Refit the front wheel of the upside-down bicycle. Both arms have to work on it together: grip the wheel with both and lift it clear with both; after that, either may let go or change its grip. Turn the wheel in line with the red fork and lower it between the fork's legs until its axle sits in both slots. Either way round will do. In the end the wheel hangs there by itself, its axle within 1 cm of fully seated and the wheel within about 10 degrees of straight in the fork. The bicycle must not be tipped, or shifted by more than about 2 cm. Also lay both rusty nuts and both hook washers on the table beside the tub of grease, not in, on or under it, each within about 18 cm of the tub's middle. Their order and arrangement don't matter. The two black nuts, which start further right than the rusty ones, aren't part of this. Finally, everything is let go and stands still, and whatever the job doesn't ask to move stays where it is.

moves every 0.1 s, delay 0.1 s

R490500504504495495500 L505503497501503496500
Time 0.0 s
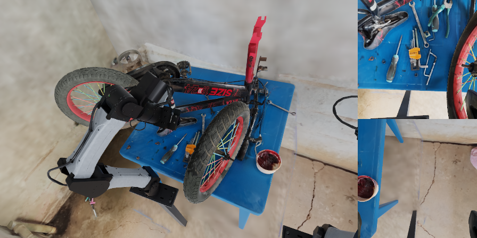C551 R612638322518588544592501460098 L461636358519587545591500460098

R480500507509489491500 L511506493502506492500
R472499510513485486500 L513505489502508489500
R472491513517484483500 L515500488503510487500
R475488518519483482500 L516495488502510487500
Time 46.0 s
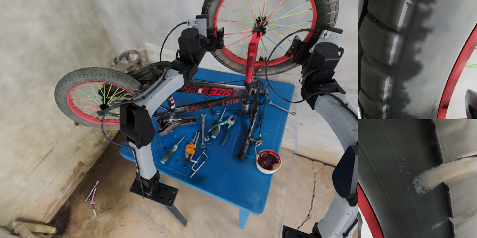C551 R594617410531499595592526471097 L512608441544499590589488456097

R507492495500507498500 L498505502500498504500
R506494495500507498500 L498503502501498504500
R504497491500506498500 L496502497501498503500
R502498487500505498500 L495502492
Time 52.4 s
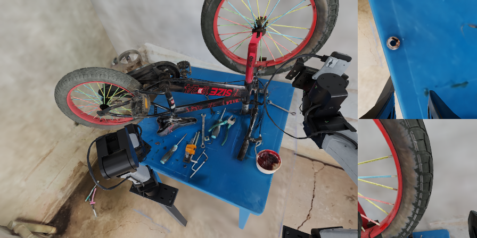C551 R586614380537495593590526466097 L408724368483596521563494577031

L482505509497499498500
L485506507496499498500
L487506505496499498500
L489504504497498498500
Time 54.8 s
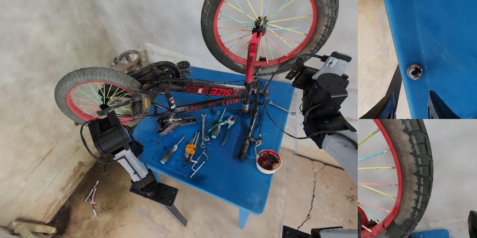C551 R586614380537495593590526466097 L399730369488599510560499580031

L493512507499501501500
L492510508
L491507510502500503500
L492504508502500503500
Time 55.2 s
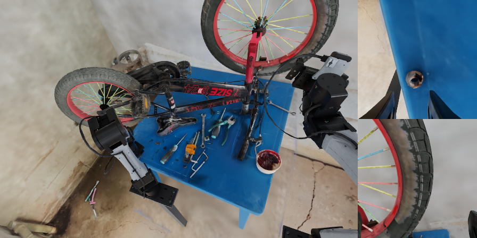C551 R586614380537495593590526466097 L398734370489599508560500580031

L493505505501500503500
L494506504501500503500
L495507503501500503500
L495506502501500503500
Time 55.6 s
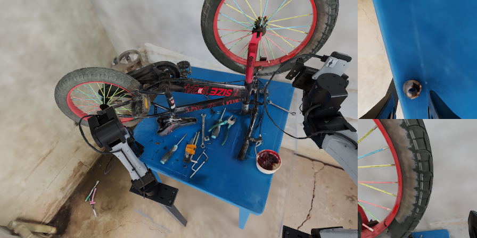C551 R586614380537495593590526466097 L398736371489599508560500580031

L495503502501500503500
L496502501
L497501500
L497501500
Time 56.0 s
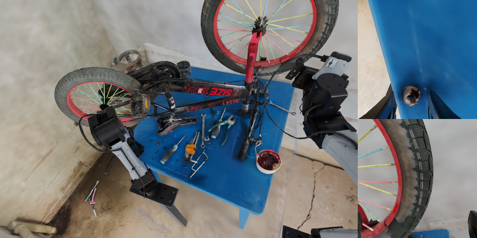C551 R586614380537495593590526466097 L398736372488599509560500580031

L497501499
L498501499
hold
L500501498
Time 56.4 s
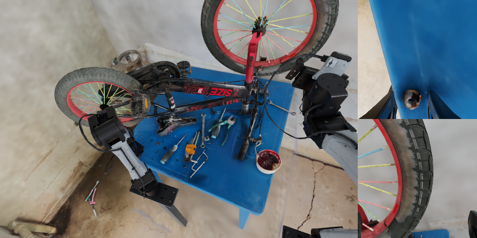C551 R586614380537495593590526466097 L397736372486599510560501580031

L501501498
L502501497
L502501498
hold
